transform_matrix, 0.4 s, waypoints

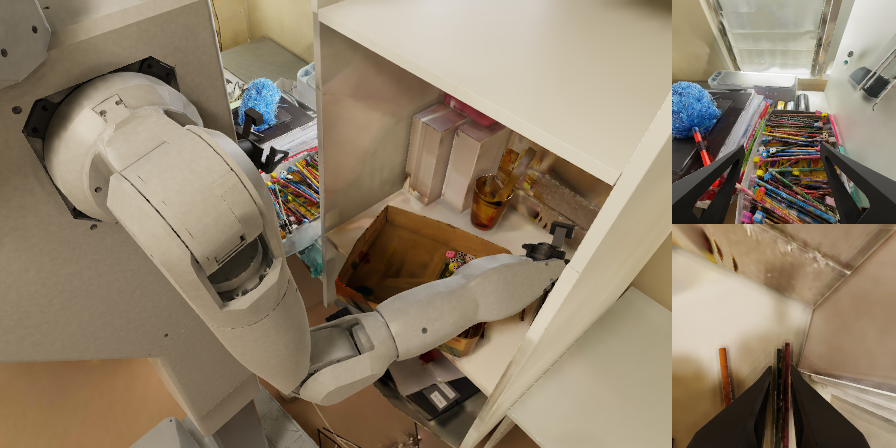R 647 -439 228, 67 -6 -74, 18 -96 23, 22. L 439 257 316, 93 2 -38, 1 -100 -3, 89. Camera -124 -527 1053, 48 48 -73, 70 -71 0
right matrix: 0.722 0.179 0.669 0.647 0.289 -0.956 -0.056 -0.439 0.629 0.234 -0.741 0.228; gripper: 0.022
left matrix: 0.380 0.010 0.925 0.439 -0.026 -0.999 0.021 0.257 0.925 -0.032 -0.379 0.316; gripper: 0.089

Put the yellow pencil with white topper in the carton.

right matrix: 0.633 0.248 0.733 0.588 0.456 -0.885 -0.094 -0.408 0.626 0.394 -0.674 0.346; gripper: 0.023
